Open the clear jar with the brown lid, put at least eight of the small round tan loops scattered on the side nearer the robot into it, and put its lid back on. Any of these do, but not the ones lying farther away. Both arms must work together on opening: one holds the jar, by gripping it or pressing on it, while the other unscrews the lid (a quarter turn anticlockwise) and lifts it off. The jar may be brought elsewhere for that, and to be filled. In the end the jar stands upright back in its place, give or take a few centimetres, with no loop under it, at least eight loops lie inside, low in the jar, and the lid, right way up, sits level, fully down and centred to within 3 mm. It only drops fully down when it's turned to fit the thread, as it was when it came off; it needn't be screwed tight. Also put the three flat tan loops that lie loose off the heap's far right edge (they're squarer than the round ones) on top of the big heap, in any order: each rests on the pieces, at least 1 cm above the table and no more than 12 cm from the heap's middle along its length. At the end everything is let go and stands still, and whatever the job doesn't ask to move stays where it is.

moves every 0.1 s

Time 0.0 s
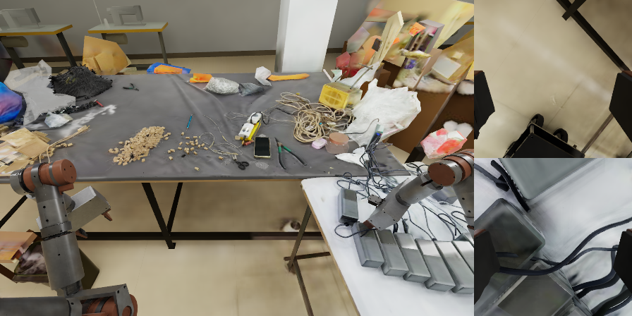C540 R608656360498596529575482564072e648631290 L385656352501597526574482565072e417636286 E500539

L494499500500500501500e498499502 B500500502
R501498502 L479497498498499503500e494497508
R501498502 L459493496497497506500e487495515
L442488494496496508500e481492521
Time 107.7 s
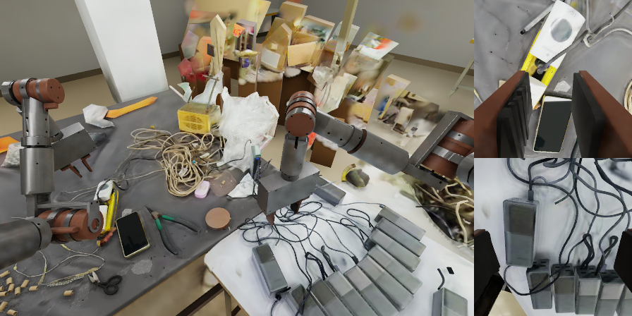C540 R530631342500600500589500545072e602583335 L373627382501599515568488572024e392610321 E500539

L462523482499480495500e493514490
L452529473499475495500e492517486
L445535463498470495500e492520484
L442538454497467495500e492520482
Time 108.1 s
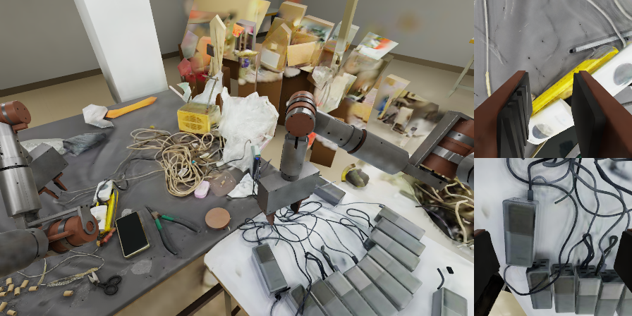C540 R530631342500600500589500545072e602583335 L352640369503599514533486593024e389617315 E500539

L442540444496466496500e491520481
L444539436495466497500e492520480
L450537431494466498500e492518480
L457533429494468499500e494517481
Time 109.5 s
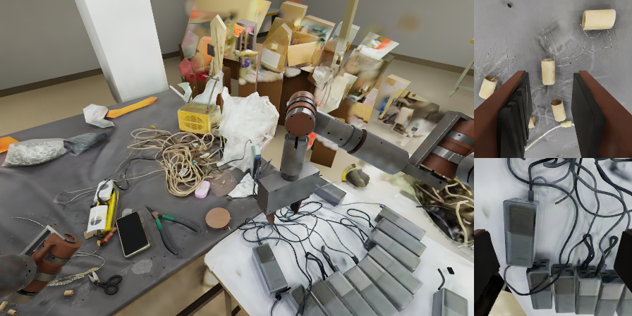C540 R530631342500600500589500545072e602583335 L319665317499600500450499587024e384630301 E500539

L500511497e503504495
L500513497e503504495
L501507498e501502497
hold
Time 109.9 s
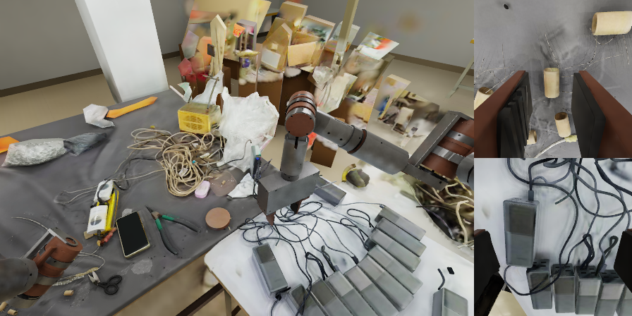C540 R530631342500600500589500545072e602583335 L318668316499600500450499587024e385631299 E500539

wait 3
L500501500
L500503500
L501506500
L501507500
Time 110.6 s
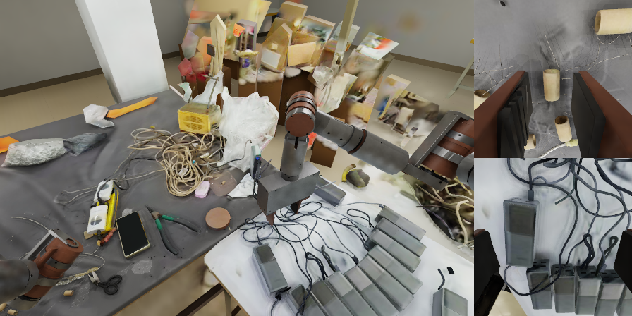C540 R530631342500600500589500545072e602583335 L319670316499600500450499587024e386632299 E500539

L500506500
L500504500
L500502500500500500476
L500501500500500500476
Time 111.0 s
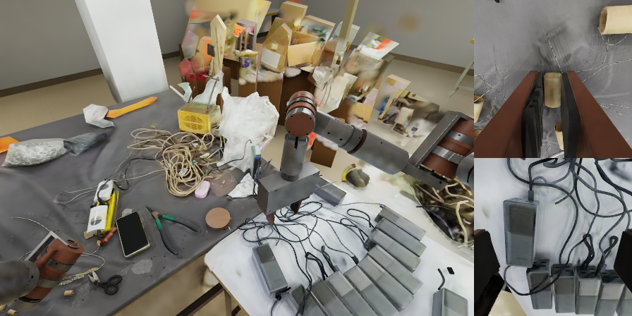C540 R530631342500600500589500545072e602583335 L319671316499600500450499587010e386632298 E500539

L500500500500500500490
L500500500500500500490e501497504
L500500500500500500490
L501494501
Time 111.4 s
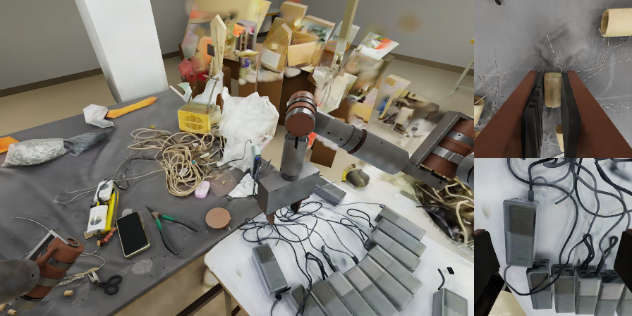C540 R530631342500600500589500545072e602583335 L319672316498600500450499587010e387632298 E500539

L500488499
L500486500
L499486500
L499486501
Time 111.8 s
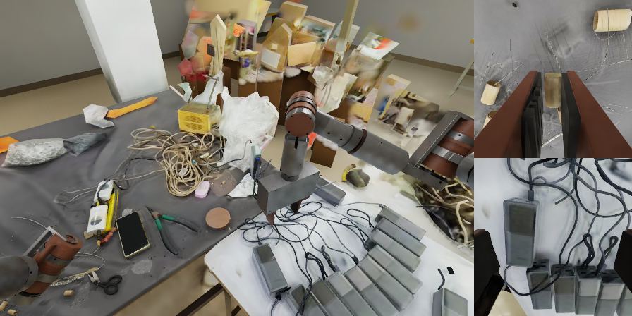C540 R530631342500600500589500545072e602583335 L319666316499600500450500587010e385630300 E500539

L499492500
Le502495506
Le503496506
hold
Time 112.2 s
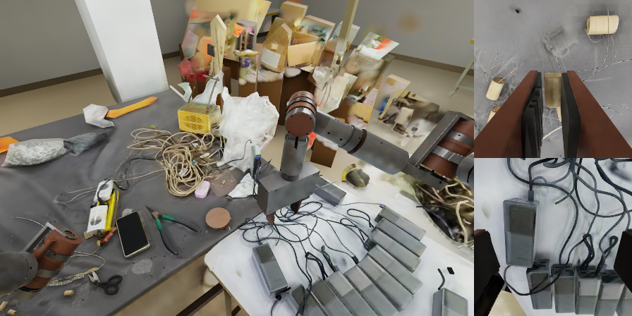C540 R530631342500600500589500545072e602583335 L319664316499600500450499587010e385629302 E500539

hold
hold
L503499507500503499490e502498503
L513494525501511499490e506495507
